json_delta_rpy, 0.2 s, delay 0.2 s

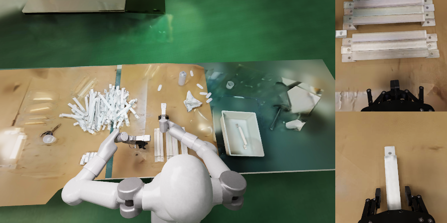R 560 67 30, 62 -1 -78, -2 -100 0, 46. L 314 213 90, 0 -53 -85, -100 0 0, 0. Camera 69 56 1231, 41 -2 -91, -6 -100 0

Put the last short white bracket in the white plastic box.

{"right": {"position": {"x": 0.8, "y": -0.9, "z": 0.9}, "rotation": {"roll": -0.1, "pitch": -0.1, "yaw": 0.1}, "grip": 0.66}}
